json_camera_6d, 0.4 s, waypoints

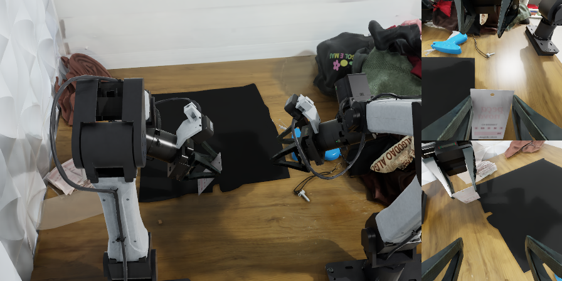R 145 18 1029, -85 25 45, 26 -55 80, 78. L 4 48 1017, 88 33 35, 6 64 -76, 49. Camera 869, 0 -71 -70
{"right": {"position": [0.145, 0.018, 1.029], "rotation": [-0.451, -0.798, -0.400, 0.261, -0.547, 0.796], "gripper": 0.078}, "left": {"position": [0.004, 0.048, 1.017], "rotation": [0.476, -0.690, -0.544, 0.061, 0.644, -0.763], "gripper": 0.049}}

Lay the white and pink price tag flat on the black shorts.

{"right": {"position": [0.110, 0.031, 1.035], "rotation": [-0.361, -0.706, -0.609, 0.023, -0.660, 0.751], "gripper": 0.077}, "left": {"position": [0.032, 0.036, 1.019], "rotation": [0.281, -0.774, -0.568, 0.089, 0.610, -0.787], "gripper": 0.039}}
